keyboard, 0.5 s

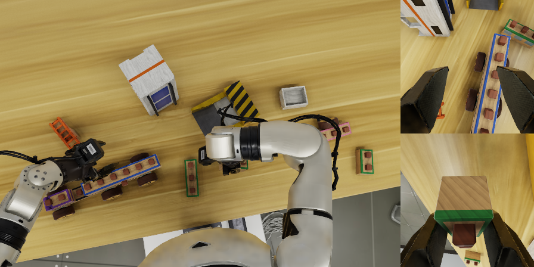R 84 810 89, 21 96 -17, 0 17 99, 31. L -203 733 99, 51 77 38, 58 1 -81, 51. Camera 894, 0 98 20, 100 0 0

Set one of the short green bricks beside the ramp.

R> d44 f31 w26 i7 q3 l14 x31
